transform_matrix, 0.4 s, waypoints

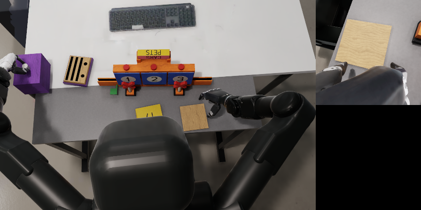R 396 -220 37, -28 42 -86, 93 34 -14, 77, tips -22 72 170, -24 160 175, -27 102 120, -46 104 116, -64 103 111. L 553 512 147, 20 -33 -92, 85 53 -1, 22, tips -6 92 164, -5 136 174, 7 100 122, 26 105 118, 44 108 116. Camera 55 -34 1146, 31 1 -95, -2 -100 -2
right matrix: -0.239 0.929 -0.282 0.396 0.839 0.344 0.422 -0.220 0.489 -0.135 -0.861 0.037; gripper: 0.077; thumb: -0.022 0.072 0.170; index: -0.024 0.160 0.175; middle: -0.027 0.102 0.120; ring: -0.046 0.104 0.116; little: -0.064 0.103 0.111
left matrix: -0.491 0.849 0.196 0.553 0.783 0.528 -0.328 0.512 -0.382 -0.008 -0.924 0.147; gripper: 0.022; thumb: -0.006 0.092 0.164; index: -0.005 0.136 0.174; middle: 0.007 0.100 0.122; ring: 0.026 0.105 0.118; little: 0.044 0.108 0.116

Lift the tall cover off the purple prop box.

right matrix: -0.246 0.924 -0.293 0.392 0.829 0.357 0.430 -0.215 0.502 -0.137 -0.854 0.038; gripper: 0.074
left matrix: -0.485 0.848 0.213 0.553 0.781 0.529 -0.332 0.512 -0.394 0.006 -0.919 0.130; gripper: 0.000
